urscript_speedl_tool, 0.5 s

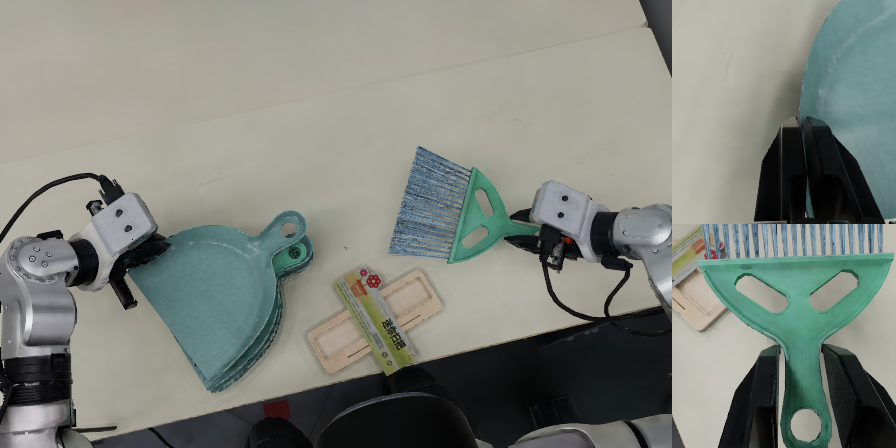R 220 835 228, -70 68 23, 31 -1 95, 25. L -208 816 204, 57 75 35, 53 -1 -85, 3. Camera 937, 0 96 27, 100 0 0

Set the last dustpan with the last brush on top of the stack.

speedl(in_tool([0.109, -0.047, 0.061, 0.34, 0.00, -0.32]), a=5) # right
rq_move(231) # right
speedl(in_tool([-0.014, 0.006, 0.026, -0.07, 0.01, 0.09]), a=5) # left
rq_move(255) # left
